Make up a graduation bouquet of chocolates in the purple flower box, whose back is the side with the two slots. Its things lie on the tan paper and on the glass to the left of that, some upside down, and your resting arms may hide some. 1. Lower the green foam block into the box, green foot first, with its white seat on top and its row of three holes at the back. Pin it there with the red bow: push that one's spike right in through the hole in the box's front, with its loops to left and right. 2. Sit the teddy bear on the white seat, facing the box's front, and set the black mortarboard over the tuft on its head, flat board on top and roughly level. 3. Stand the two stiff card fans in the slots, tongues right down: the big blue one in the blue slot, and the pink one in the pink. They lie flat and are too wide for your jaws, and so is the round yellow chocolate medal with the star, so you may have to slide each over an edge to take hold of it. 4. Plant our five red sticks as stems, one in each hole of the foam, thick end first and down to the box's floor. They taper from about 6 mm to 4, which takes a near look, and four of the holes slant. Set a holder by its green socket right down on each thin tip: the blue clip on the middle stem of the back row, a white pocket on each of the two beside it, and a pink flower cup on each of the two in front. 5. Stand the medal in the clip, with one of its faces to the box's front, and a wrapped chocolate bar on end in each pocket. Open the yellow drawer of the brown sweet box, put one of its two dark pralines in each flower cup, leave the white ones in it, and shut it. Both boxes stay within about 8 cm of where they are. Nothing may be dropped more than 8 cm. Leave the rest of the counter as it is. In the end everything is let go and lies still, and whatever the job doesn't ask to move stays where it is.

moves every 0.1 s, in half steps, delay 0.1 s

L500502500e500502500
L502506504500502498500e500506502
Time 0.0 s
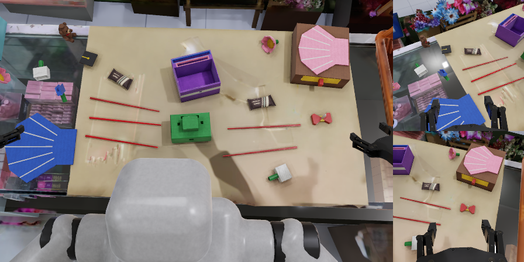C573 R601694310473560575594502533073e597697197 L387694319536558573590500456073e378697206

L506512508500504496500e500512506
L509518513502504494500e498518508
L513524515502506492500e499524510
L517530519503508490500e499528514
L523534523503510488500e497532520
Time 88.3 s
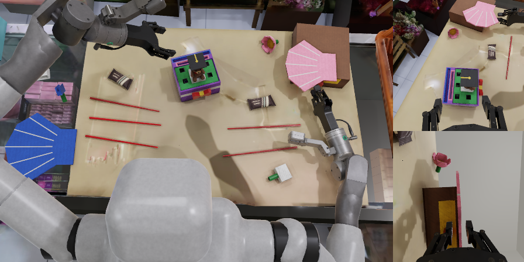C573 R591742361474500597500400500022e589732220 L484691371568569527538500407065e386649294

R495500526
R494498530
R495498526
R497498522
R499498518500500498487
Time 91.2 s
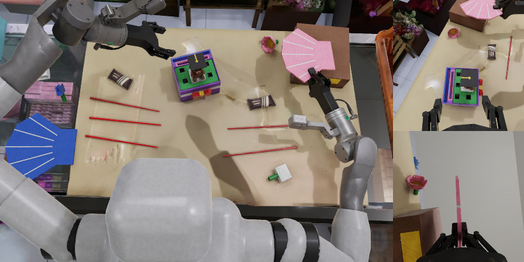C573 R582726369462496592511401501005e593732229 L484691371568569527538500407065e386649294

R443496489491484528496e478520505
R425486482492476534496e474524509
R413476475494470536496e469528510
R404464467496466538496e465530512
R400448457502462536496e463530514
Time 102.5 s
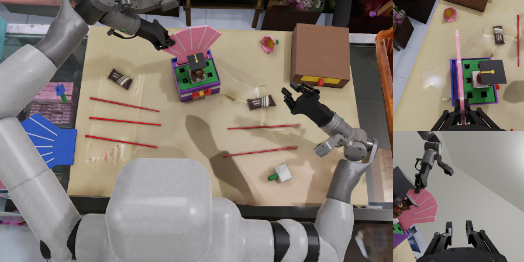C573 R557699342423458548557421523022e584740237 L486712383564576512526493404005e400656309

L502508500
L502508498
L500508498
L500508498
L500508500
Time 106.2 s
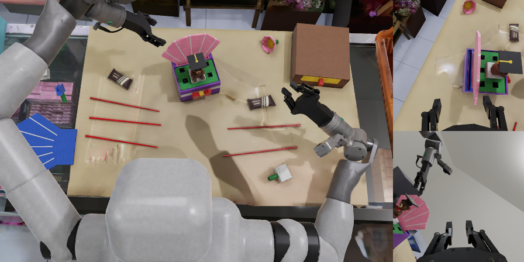C573 R557699342423458548557421523022e584740237 L475710390559578519539493408069e399654307

hold
hold
hold
L504500500e502502502
L508506496498502498500e500508504
L515514491496502494500e496520506
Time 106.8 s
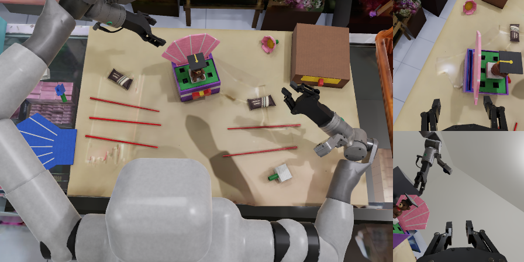C573 R557699342423458548557421523022e584740237 L476710390560578519538493408070e398656307

L521522485493504490500e490532507
L525528479491504485500e487542509
L529532476491504483500e483550509
L529532476491504479500e482558507
L527530473489504477500e480568505
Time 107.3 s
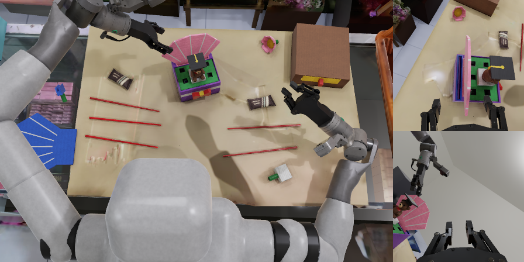C573 R557699342423458548557421523022e584740237 L482716385570570512533482407070e395666309

L521530475489502475500e478574501
L515528477489500473500e476580495
L505528480489498473500e473582487
L493524484489494473500e471584478
L481522487491490474500e470584470
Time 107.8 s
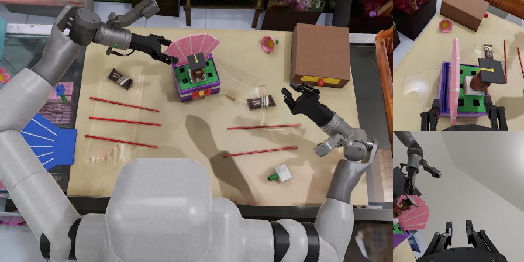C573 R557699342423458548557421523022e584740237 L485721380584554508529468410070e388684306

L466524494493488476500e468584460
L450526497493484478500e469580452
L436524501495482478500e467574444
L420528502497478482500e465566436
L408530501497476488500e466556430
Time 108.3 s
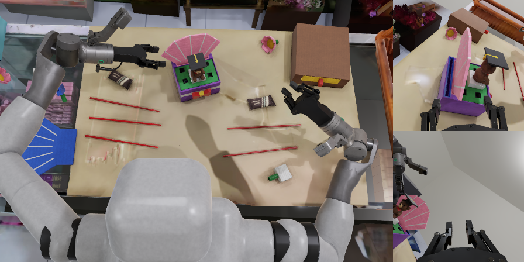C573 R557699342423458548557421523022e584740237 L471726380591537519534459415070e380702294

L398532501498474492500e468546426
L388532498500474496500e468536422
L382532494502474502500e470526422
L380528490502474506500e470516422
L383524486503476510500e472506424
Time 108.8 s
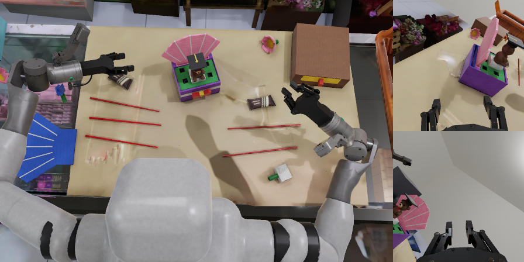C573 R557699342423458548557421523022e584740237 L444733380585535540552460425070e372710276

L385520482503478512500e474496428
L391514480503480514500e477488435
L397510478503484518500e479482441
L407504477505486520500e481478449
L419498478505488520500e482474453
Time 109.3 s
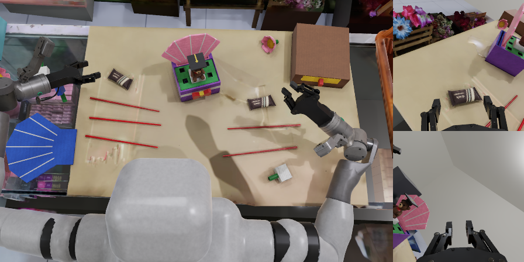C573 R557699342423458548557421523022e584740237 L417735376572544554568472433070e367708261

L431496480503492520500e486472461
L441494483503494520500e488470469
L453490485503496520500e489472473
L461490488503496518500e491474479
L471490488503498514500e493476484
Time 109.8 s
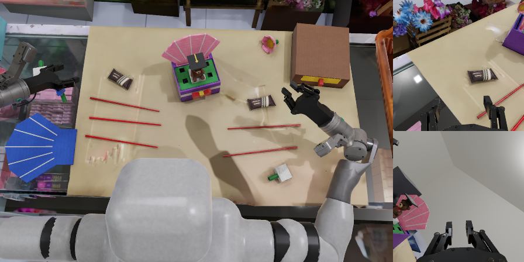C573 R557699342423458548557421523022e584740237 L403733372560553560576486436070e364702253

L476494491501500514500e495480488
L484496493501500512500e496484494
L490494495500500508500e496488496
L494498498e498492498
Le500496500
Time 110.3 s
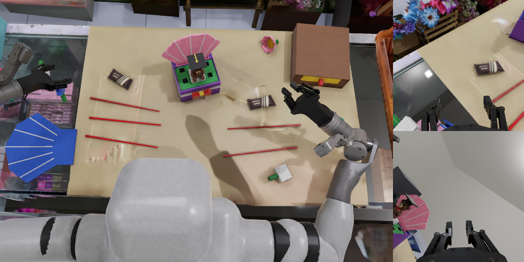C573 R557699342423458548557421523022e584740237 L399731371555557561577494436070e363698251

hold
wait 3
L496508494e500502496
L485524483492496506500e501502488
L472544466483492511500e501500482
L461554452479488517500e500498472
